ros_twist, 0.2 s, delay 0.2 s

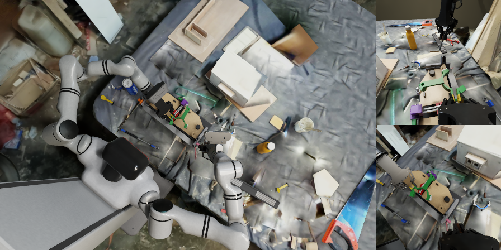R 315 -200 200, 17 35 -92, 63 -76 -17, 10. L 321 19 154, -8 -69 -72, -99 12 -1, 21. Camera 179 -200 1321, 14 11 -98, 63 -78 0

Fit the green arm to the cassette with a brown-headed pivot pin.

right_twist: {linear: {x: 0.000, y: 0.000, z: 0.000}, angular: {x: 0.00, y: 0.00, z: 0.00}}
right_gripper: {position: 0.000}
left_twist: {linear: {x: -0.080, y: -0.060, z: -0.042}, angular: {x: -0.03, y: 0.03, z: -0.34}}
left_gripper: {position: 0.000}
